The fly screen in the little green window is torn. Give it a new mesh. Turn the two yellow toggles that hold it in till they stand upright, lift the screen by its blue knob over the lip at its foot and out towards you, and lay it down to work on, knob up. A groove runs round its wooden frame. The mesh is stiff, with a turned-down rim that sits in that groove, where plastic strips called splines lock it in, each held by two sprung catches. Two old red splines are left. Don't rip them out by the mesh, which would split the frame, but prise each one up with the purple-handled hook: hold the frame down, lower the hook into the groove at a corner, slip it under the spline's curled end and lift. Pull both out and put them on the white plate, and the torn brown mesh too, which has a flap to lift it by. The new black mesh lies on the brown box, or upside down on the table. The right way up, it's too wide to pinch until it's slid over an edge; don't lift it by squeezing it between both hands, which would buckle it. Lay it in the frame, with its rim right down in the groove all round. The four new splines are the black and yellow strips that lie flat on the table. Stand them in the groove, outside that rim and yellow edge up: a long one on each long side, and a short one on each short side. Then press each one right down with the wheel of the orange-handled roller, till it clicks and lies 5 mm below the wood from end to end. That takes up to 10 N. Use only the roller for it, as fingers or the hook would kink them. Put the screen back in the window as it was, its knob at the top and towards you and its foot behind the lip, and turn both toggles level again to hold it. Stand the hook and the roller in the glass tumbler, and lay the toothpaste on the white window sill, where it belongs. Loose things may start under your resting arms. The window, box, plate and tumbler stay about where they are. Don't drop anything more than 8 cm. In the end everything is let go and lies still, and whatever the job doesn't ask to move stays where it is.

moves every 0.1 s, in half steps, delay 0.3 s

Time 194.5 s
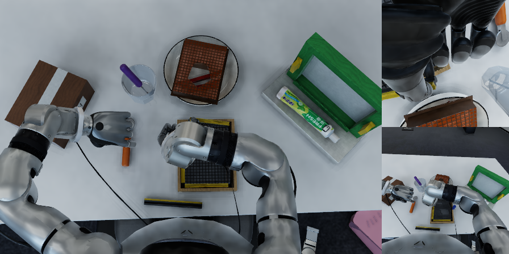C575 R502721314550536579538409518013e533679283 L461722302496600501600504500030e428668271

hold
hold
hold
hold
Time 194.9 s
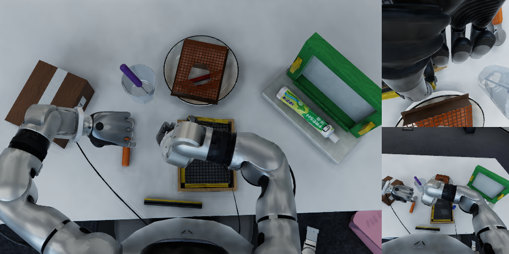C575 R501720314549535580538409517013e532678283 L461722302496600501600504500030e428668271

R502504502
R504508502
R503514504
R504518502
R502518500e502492502
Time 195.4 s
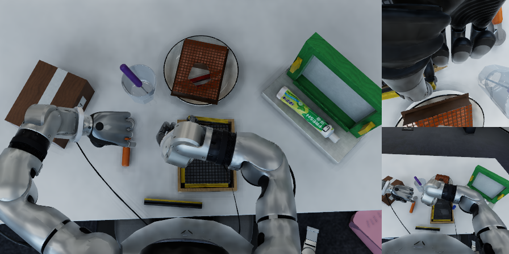C575 R501720315549535580538409517013e532678283 L461722302496600501600504500030e428668271

R500518498e500490502
R501522496
R503522494
R500500500500500500490
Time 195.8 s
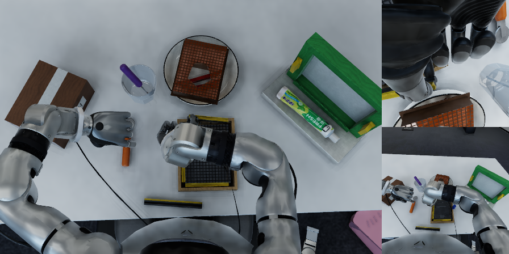C575 R501722316549533581537408515013e532678283 L461722302496600501600504500030e428668271

R500500500
hold
hold
hold
